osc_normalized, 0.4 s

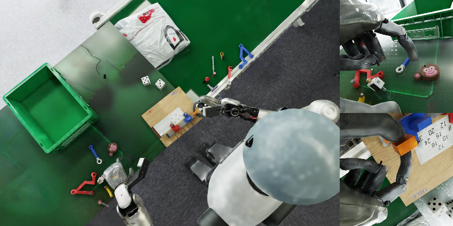R 318 -71 81, 9 86 -50, 100 -7 5, 11, tips 89 107 103, 39 131 130, 15 103 70, -4 109 76, -20 105 68. L 355 358 148, 17 -17 -97, -98 1 -17, 57, tips 98 -96 97, 41 -162 135, 15 -101 70, -3 -112 70, -17 -107 70. Camera 246 168 1236, 14 -12 -98, -68 -73 -1

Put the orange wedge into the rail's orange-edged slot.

[0.000, 0.000, -0.041, 0.016, 0.006, 0.000, 1.00, 0.000, 0.000, 0.000, 0.000, 0.000, 0.000, 0.000, 0.000, 0.000, 0.000, 0.000, 0.000, 0.000, 0.000, 0.000, 0.000, 0.000, 0.000, 0.000, 0.000, 0.000, -0.36, 0.000, 0.000, 0.000, 0.000, 0.000, 0.000, 0.000, 0.000, 0.000, 0.000, 0.000, 0.000, 0.000, 0.000, 0.000]
